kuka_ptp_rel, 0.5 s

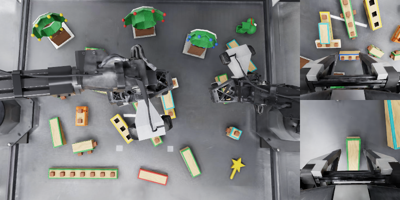R joints -18 -11 61 -26 32 74, 112 -260 21, 24 9 -97, 34 -94 0, 55. L joints 8 21 -11 0 80 83, 64 11 144, -1 1 -100, -27 96 1, 51. Camera -7 -11 712, 9 -1 -100, 2 -100 1

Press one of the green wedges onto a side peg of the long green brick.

R: PTP_REL {A1 -0.04, A2 0.03, A3 -0.04, A4 0.01, A5 -0.06, A6 0.07}
R: GRIP(15.1)
L: GRIP(52.0)
